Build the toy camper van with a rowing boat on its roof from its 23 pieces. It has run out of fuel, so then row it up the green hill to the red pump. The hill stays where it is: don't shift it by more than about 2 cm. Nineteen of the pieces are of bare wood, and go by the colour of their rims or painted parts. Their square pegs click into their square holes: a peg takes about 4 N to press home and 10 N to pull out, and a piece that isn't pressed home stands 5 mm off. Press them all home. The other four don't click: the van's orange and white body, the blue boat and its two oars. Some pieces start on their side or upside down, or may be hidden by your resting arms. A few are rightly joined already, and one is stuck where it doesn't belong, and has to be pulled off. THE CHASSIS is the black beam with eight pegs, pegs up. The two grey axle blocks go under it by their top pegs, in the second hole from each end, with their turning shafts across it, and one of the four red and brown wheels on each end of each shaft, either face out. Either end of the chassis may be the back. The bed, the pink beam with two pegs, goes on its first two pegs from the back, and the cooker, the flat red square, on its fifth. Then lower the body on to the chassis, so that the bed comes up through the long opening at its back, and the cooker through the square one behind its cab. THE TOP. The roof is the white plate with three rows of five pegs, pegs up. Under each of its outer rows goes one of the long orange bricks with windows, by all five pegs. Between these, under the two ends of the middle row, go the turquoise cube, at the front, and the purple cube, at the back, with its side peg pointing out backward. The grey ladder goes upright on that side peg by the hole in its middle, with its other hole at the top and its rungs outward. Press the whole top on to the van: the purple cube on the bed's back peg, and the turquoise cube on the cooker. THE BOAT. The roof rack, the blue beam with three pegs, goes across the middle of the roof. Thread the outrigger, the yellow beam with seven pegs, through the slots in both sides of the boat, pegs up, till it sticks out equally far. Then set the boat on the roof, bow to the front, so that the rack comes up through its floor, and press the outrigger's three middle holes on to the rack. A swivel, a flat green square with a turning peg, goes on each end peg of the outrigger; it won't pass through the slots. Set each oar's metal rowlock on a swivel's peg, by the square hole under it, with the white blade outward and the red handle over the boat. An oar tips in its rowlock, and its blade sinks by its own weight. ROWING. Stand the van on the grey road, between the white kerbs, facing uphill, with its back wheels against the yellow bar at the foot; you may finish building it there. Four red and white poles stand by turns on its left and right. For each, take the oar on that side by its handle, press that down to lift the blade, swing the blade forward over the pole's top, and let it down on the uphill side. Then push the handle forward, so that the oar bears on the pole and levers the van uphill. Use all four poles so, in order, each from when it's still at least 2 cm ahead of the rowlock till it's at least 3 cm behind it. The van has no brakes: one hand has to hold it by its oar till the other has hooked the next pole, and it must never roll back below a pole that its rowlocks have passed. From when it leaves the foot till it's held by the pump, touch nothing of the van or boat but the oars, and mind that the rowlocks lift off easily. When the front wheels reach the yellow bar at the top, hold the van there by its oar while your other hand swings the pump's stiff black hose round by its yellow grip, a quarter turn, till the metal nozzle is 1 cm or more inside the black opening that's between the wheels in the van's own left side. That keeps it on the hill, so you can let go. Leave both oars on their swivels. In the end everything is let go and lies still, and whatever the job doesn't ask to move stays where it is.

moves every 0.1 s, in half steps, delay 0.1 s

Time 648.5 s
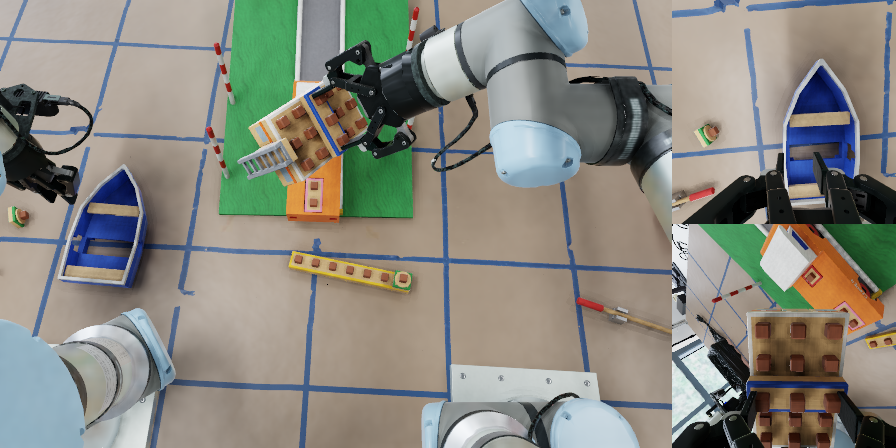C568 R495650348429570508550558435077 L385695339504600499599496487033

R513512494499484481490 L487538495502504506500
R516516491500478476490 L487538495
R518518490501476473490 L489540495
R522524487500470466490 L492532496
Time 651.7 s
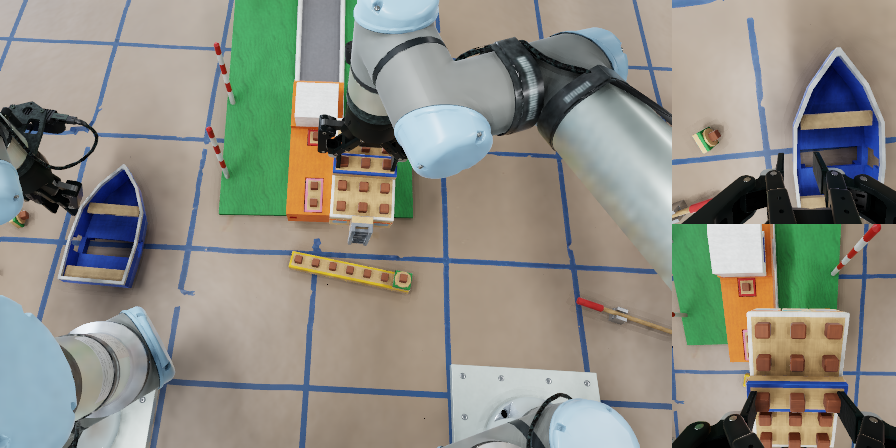C568 R510668340497600501600503495077 L382703338501600500599499485033

R502510499
R502510499
R503510501
R503512501
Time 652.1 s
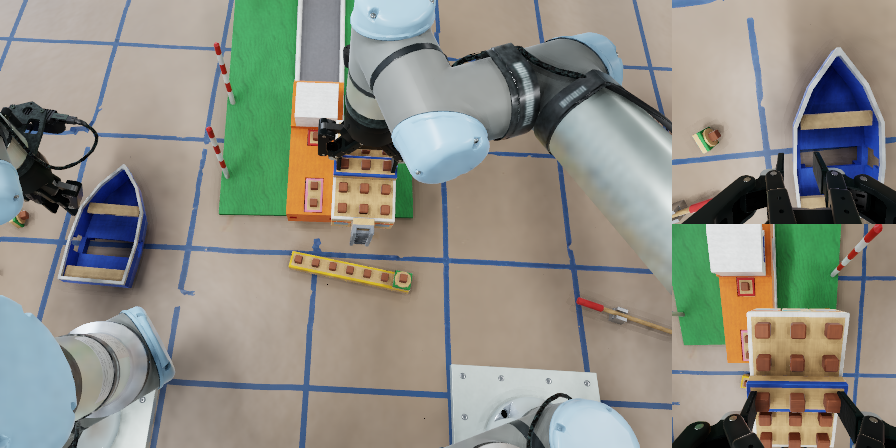C568 R510669340498600502600502496077 L382703338501600500599499485033

R503512501501498497490
R503512501
R502510499
R502508499
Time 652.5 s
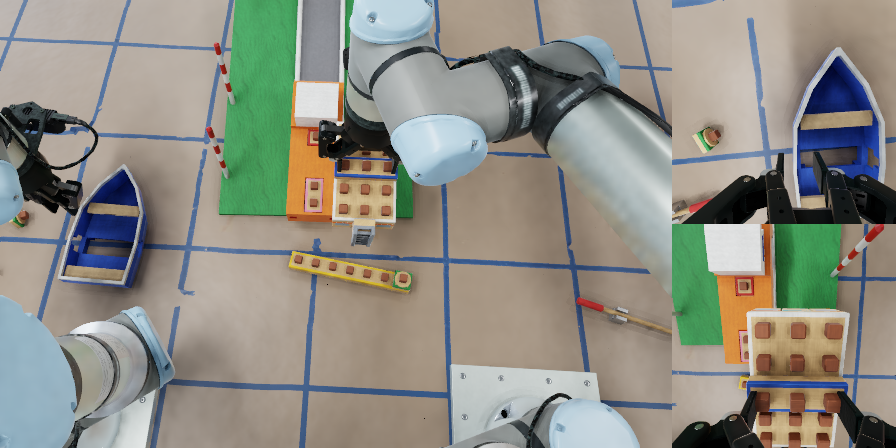C568 R510670340499600503600501496077 L382703338501600500599499485033

R502506499
R500504500
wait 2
R490502507
R480502514
R474502518
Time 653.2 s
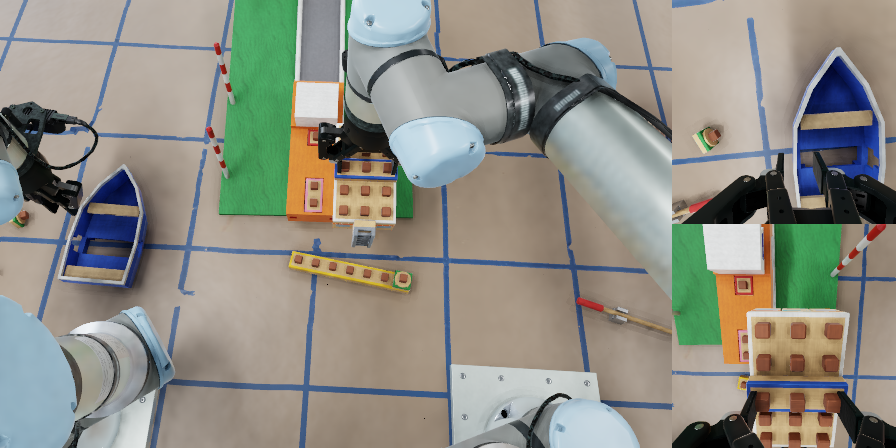C568 R510671340500600502600501497077 L382703338501600500599499485033

R467500523
R464500525
R461500525
R459500526
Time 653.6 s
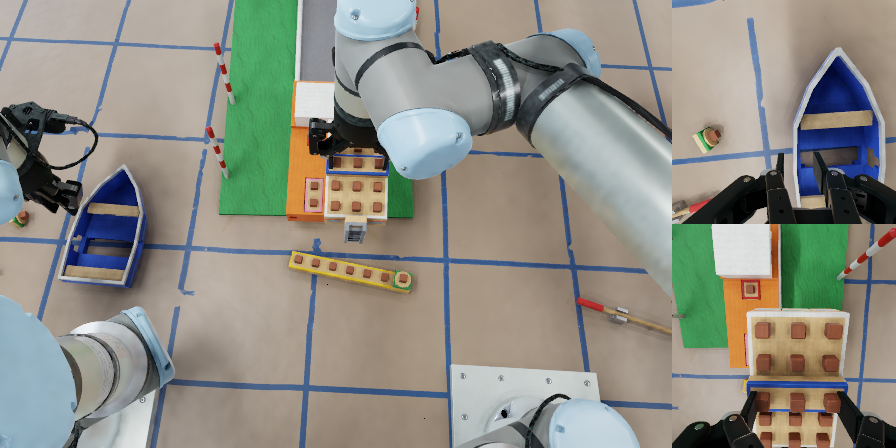C568 R507671343500600502600500497077 L382703338501600500599499485033

R467500523
R467502523
R466502524
R464502525
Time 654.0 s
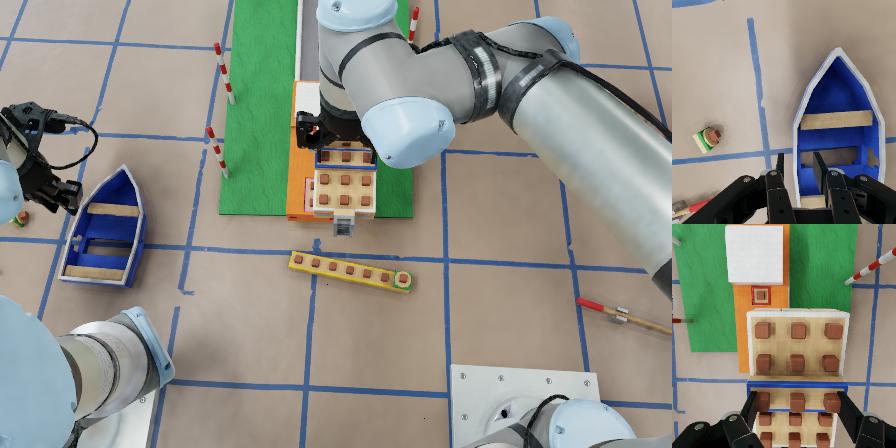C568 R502671345500600502600500497077 L382703338501600500599499485033

R461504527
R469502522
R467504523
R467506523
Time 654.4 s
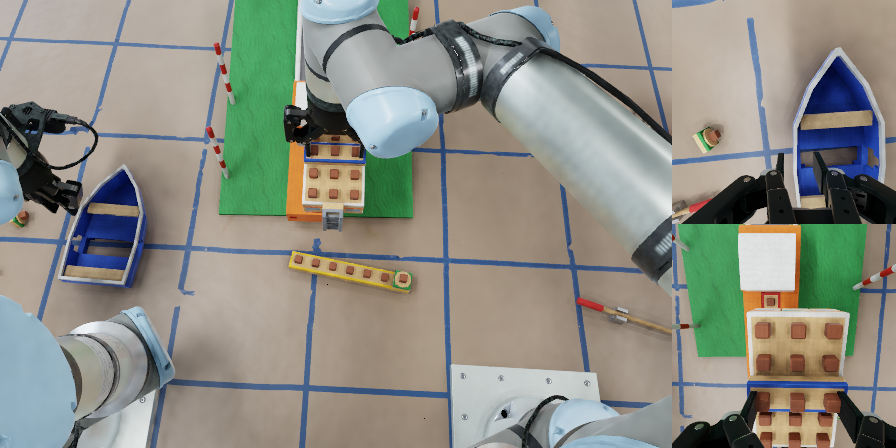C568 R498672348500600502600500497077 L382703338501600500599499485033

R464508525
R461510527
R469508522
R473514521
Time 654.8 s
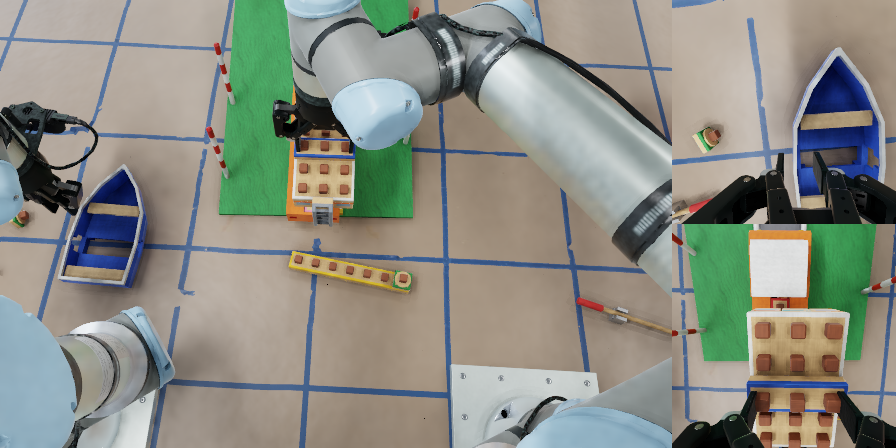C568 R494672351500600502600500497077 L382703338501600500599499485033

R477518519
R479524519
R483522517
R488524514
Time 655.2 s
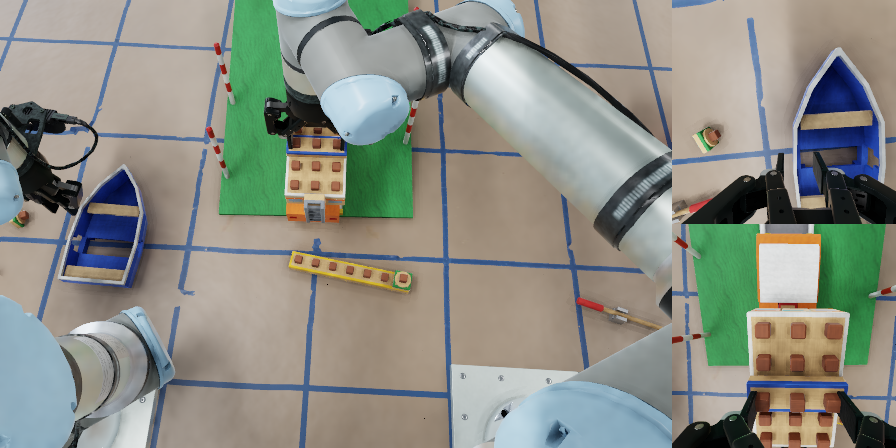C568 R491675353500600502600500497077 L382703338501600500599499485033

R491526511
R494526509
R497526507
R499524503
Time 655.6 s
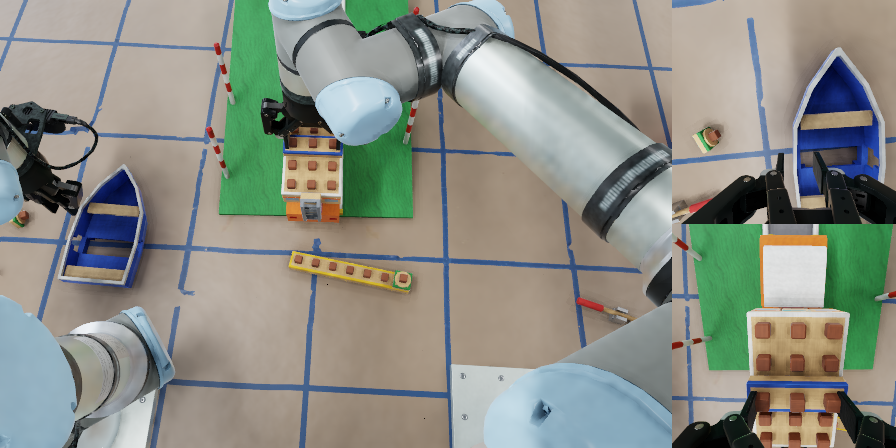C568 R490677355499600503600501497077 L382703338501600500599499485033

R501522502
R501520502
R501520502
R501520502
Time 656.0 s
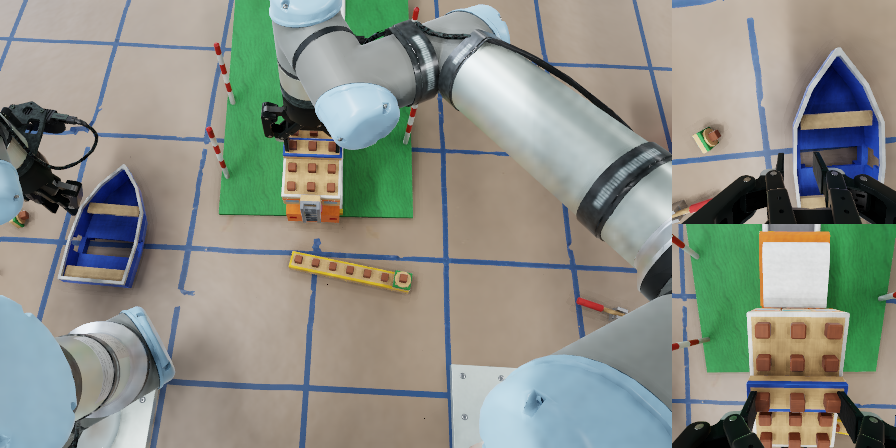C568 R490680355499600503600501497077 L382703338501600500599499485033

R501518502
R501518502
R501516502
R501514502
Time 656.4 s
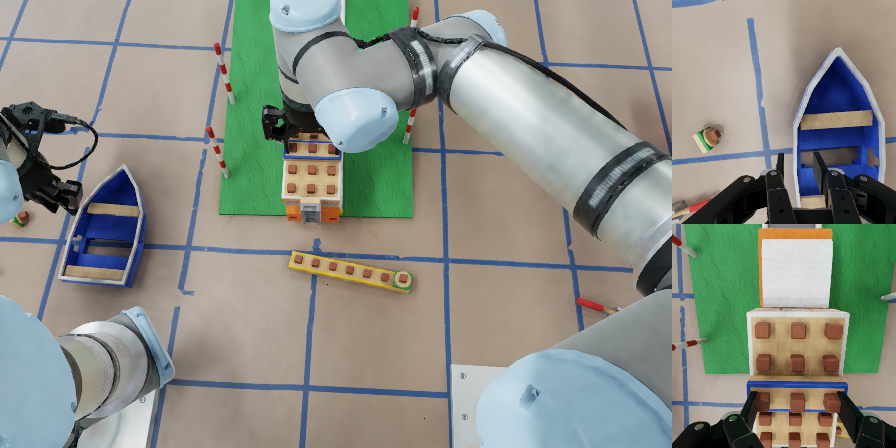C568 R490682355499600503600501497077 L382703338501600500599499485033

R501512502
R501512502
R501512502
R501512502
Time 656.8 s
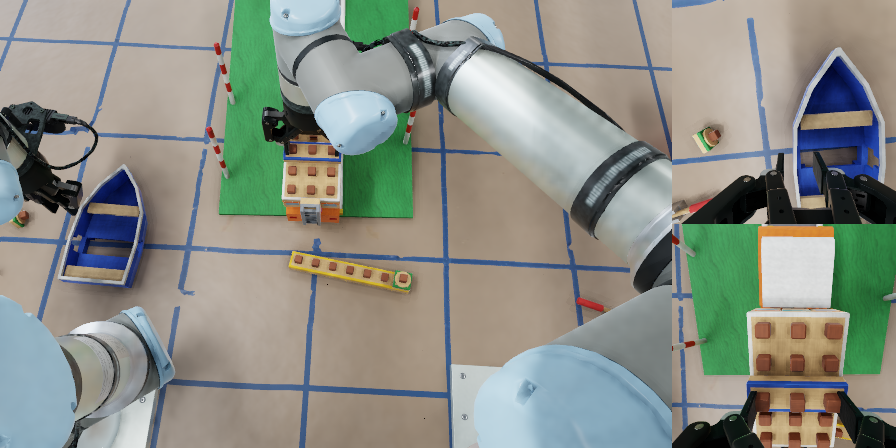C568 R489683355499600503600501497077 L382703338501600500599499485033

R502512503
R502510503
R502510503
R503510501
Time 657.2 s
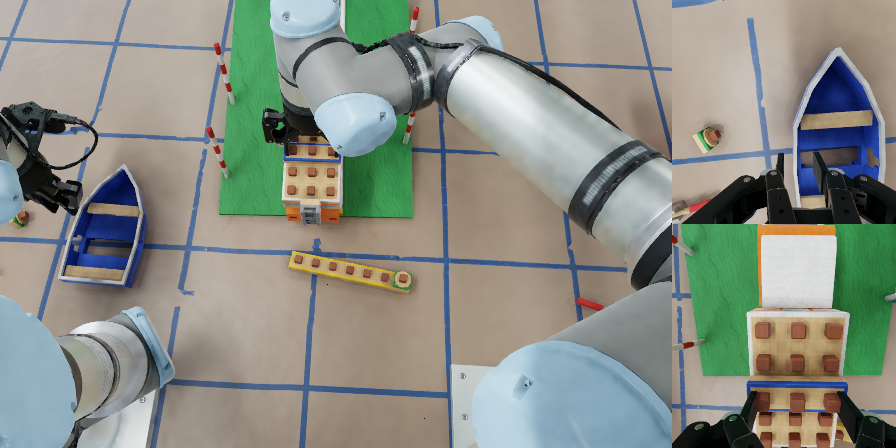C568 R489684355499600503600501497077 L382703338501600500599499485033

R503510501
R503510501
R501512502
R501510502
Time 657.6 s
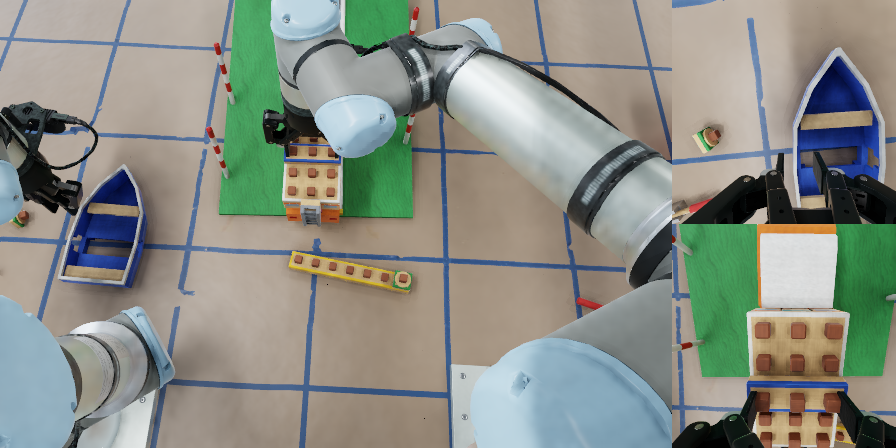C568 R489685356499600503600501497077 L382703338501600500599499485033

R501508502
R503506501
R503504501
hold
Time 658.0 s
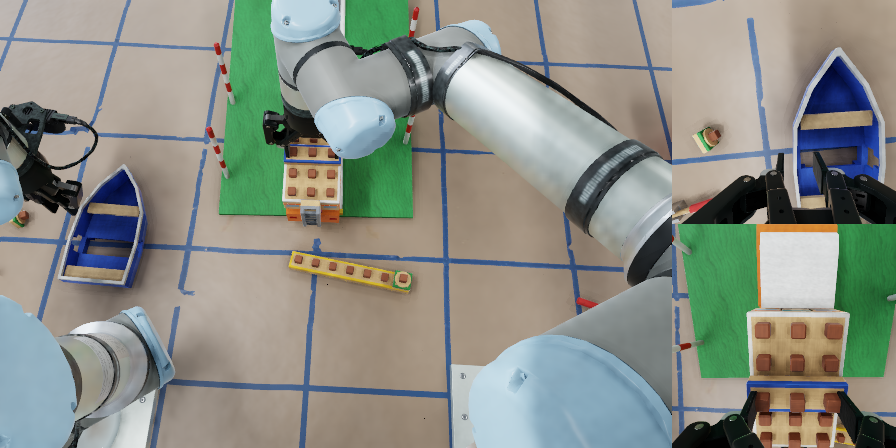C568 R489686356499600503600501497077 L382703338501600500599499485033

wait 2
R501502502
R502502503
R501504504
R501504504
R499506503
R499506503
R499506503
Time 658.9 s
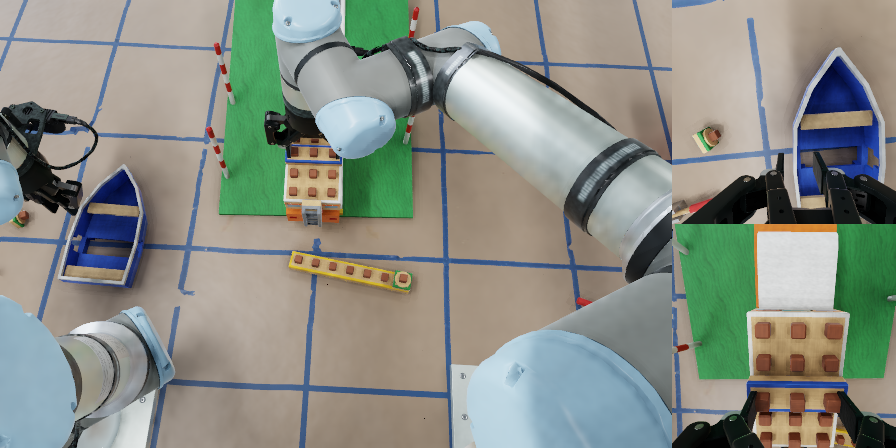C568 R490687356500600502600500497077 L382703338501600500599499485033

R501506502
R500506500
R500508500
R500508500
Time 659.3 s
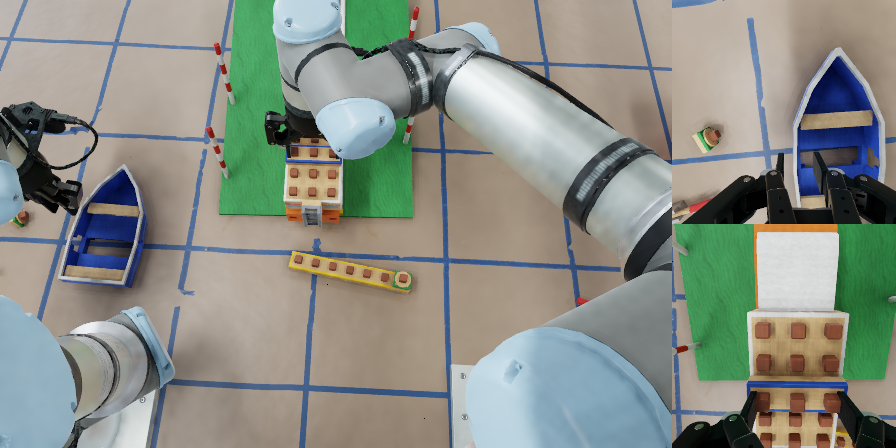C568 R490688356500600502600500497077 L382703338501600500599499485033

R498506501
R500506500
hold
hold
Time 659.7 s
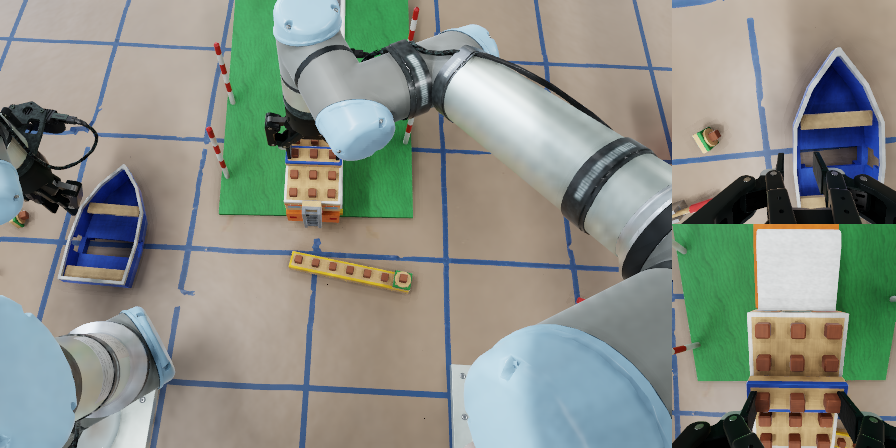C568 R490688356500600503600500497077 L382703338501600500599499485033

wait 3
R500502500
R498504501
R498506501
R499506503
R499506503
R500506500
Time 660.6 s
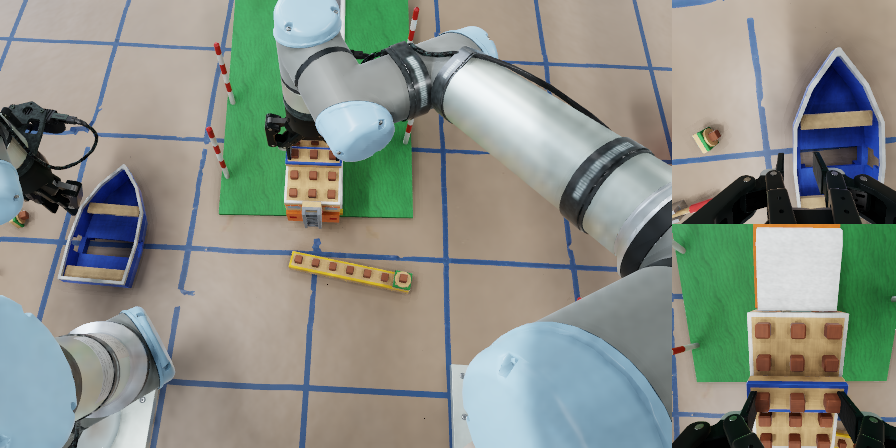C568 R490689357500600503600500497077 L382703338501600500599499485033

R500508500
R500508500
R500508500
R500508500
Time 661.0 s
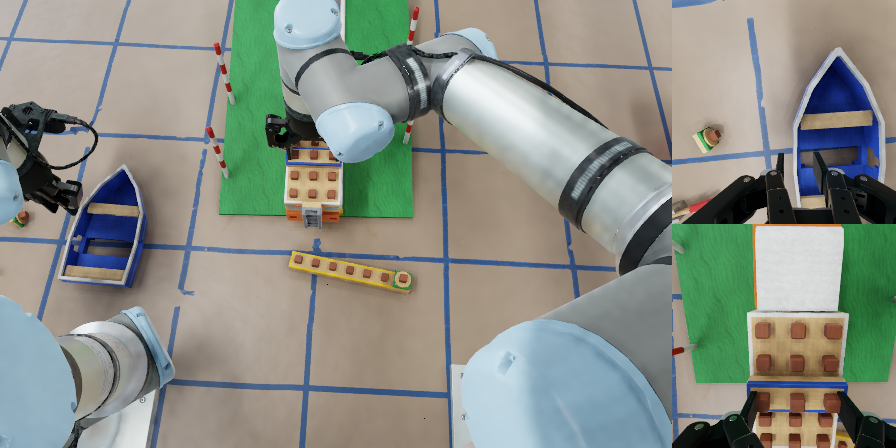C568 R490690357500600503600500497077 L382703338501600500599499485033

R500506500
R500504500
R499504498
R501504497
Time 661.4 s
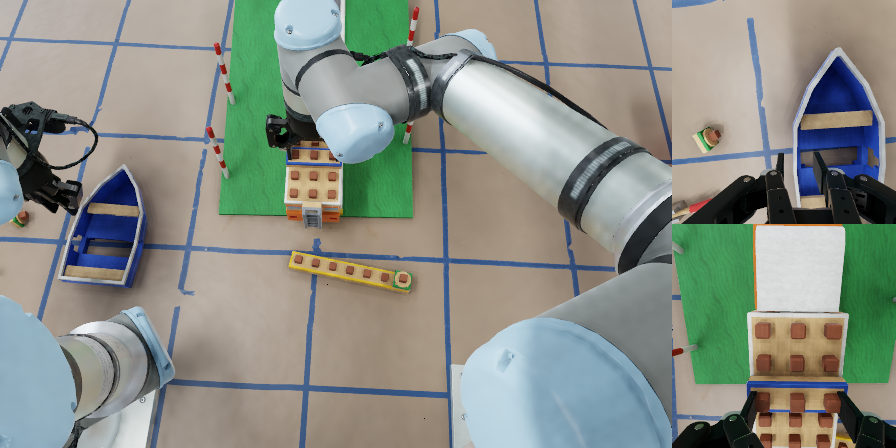C568 R490690357500600503600501497077 L382703338501600500599499485033

R501504497
R501504497
R501504497
R501504497
R499504496
R499504496
R499504496
R499504496
R499504496
R499504496
R499504496497498499514
R501504497497498499510
R499504496497498499510
R501504497497500499510
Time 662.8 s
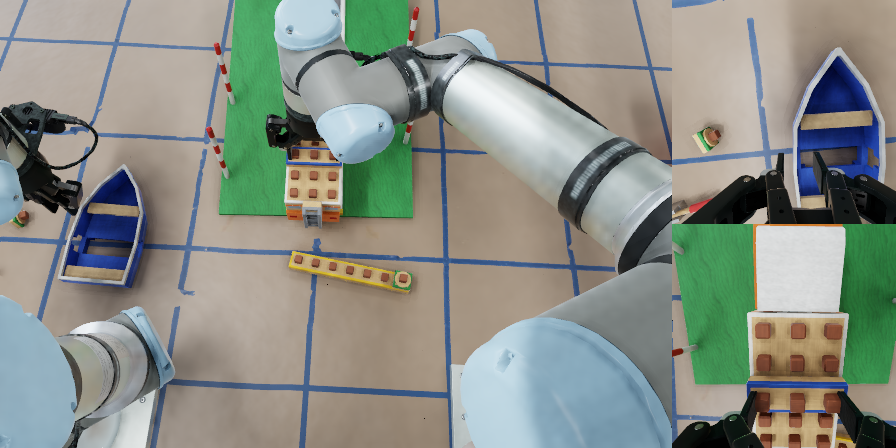C568 R490690357500600503600501497078 L382703338501600500599499485033

R499504498498500501508
hold
hold
hold
